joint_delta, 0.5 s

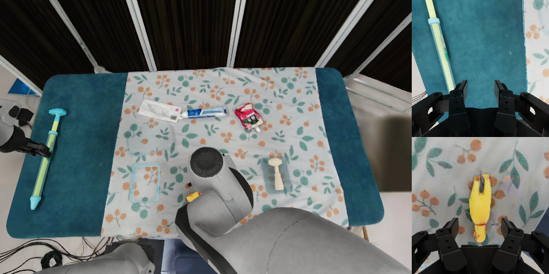R joints 25 -10 20 -163 7 154 55, 263 -2 98, 0 0 -100, -89 -46 0, 62. L joints 13 -15 28 -147 10 133 -6, 326 526 203, -1 0 -100, -11 -99 0, 40. Camera 141 -4 869, 37 1 -93, 5 -100 1

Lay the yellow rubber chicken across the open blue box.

R500499500498500500498501 L500495501495501503498499
